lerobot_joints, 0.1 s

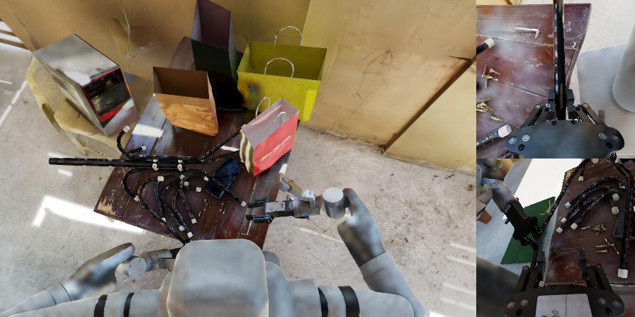R joints -7 51 -15 -109 42 26 60, 280 -82 162, 1 95 -31, 89 -16 -43, 41. L joints 19 72 42 -126 3 -2 -17, 177 81 52, 21 -77 -61, -94 0 -33, 14. Camera 22 -20 1284, 36 -2 -93, -3 -100 1
{"right_j1.pos": -7.3, "right_j2.pos": 51.3, "right_j3.pos": -15.4, "right_j4.pos": -109.1, "right_j5.pos": 42.5, "right_j6.pos": 26.0, "right_j7.pos": 60.4, "right_grip.pos": 58, "left_j1.pos": 18.9, "left_j2.pos": 72.4, "left_j3.pos": 42.1, "left_j4.pos": -126.0, "left_j5.pos": 3.2, "left_j6.pos": -2.0, "left_j7.pos": -17.4, "left_grip.pos": 20}

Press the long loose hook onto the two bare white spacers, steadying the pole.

{"right_j1.pos": 1.6, "right_j2.pos": 42.7, "right_j3.pos": -23.0, "right_j4.pos": -108.8, "right_j5.pos": 39.2, "right_j6.pos": 31.9, "right_j7.pos": 55.5, "right_grip.pos": 58, "left_j1.pos": 21.7, "left_j2.pos": 70.2, "left_j3.pos": 43.0, "left_j4.pos": -125.6, "left_j5.pos": 13.1, "left_j6.pos": -2.2, "left_j7.pos": -6.7, "left_grip.pos": 0}
